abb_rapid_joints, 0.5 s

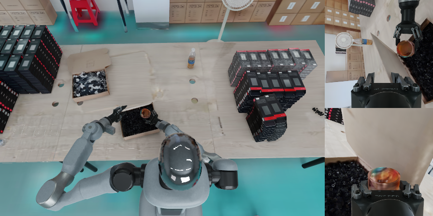R joints -50 81 -22 85 -9 -16 -5, 535 190 119, 68 67 -29, 72 -54 43, 72. L joints 127 -20 -75 -120 14 -12 22, 475 298 296, 74 -49 -47, -44 17 -88, 43. Camera -149 49 1437, 48 0 -88, -1 -100 -1
T_ROB_R: MoveAbsJ [-49.9,80.9,-21.9,84.5,-9.0,-15.7,-4.9], vmax, fine, tool0;
T_ROB_R: g_MoveTo 72.0;
T_ROB_L: MoveAbsJ [126.5,-19.8,-75.2,-120.3,13.5,-12.0,22.3], vmax, fine, tool0;
T_ROB_L: g_MoveTo 42.6;

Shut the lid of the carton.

T_ROB_R: MoveAbsJ [-45.9,81.3,-27.1,82.1,-8.7,-17.6,0.0], vmax, fine, tool0;
T_ROB_R: g_MoveTo 57.9;
T_ROB_L: g_MoveTo 42.1;
